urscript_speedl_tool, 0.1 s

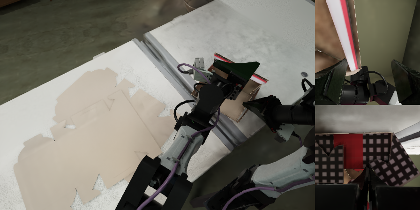R 309 620 318, -49 78 39, -63 -1 -77, 0. L 264 480 354, 63 -13 77, -8 -99 -10, 78. Camera 685, 0 89 46, 100 0 0

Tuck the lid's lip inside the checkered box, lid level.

speedl(in_tool([0.000, 0.000, 0.000, 0.00, 0.00, 0.00]), a=5) # right
rq_move(255) # right
speedl(in_tool([0.000, 0.000, 0.000, 0.00, 0.00, 0.00]), a=5) # left
rq_move(27) # left
